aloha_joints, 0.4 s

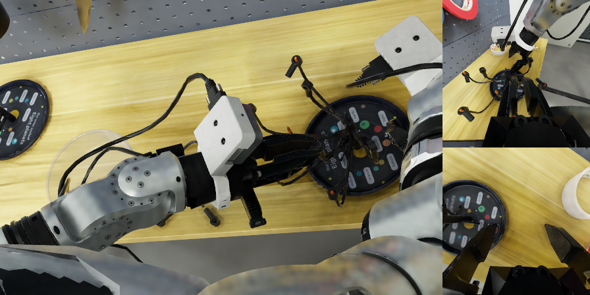R joints -44 -18 17 55 -3 24 29, 331 -160 16, 42 25 -87, 60 -80 6, 82. L joints -21 26 -46 3 -16 8 -13, 240 -54 109, 45 -79 -41, -87 -50 0, 10. Camera -15 -215 697, 37 37 -85, 15 -93 -33
[-0.369, 0.454, -0.797, 0.055, -0.284, 0.141, -0.233, 0.12, -0.770, -0.319, 0.291, 0.968, -0.057, 0.416, 0.505, 1.00]

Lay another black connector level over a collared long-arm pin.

[-0.368, 0.451, -0.798, 0.060, -0.281, 0.135, -0.234, 0.03, -0.768, -0.319, 0.291, 0.966, -0.061, 0.436, 0.492, 1.00]
